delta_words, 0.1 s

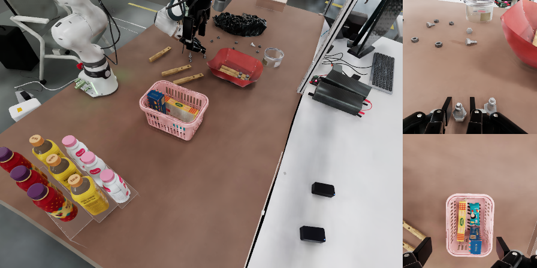R 6 392 662, -1 100 1, -39 0 -92, 91. L 66 824 1301, 85 53 -3, -3 0 -100, 29. Camera 852, 5 80 59, 100 -6 0

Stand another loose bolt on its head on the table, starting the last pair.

R open 1 L right 6 up 32 away 3 ccw 1 open 1
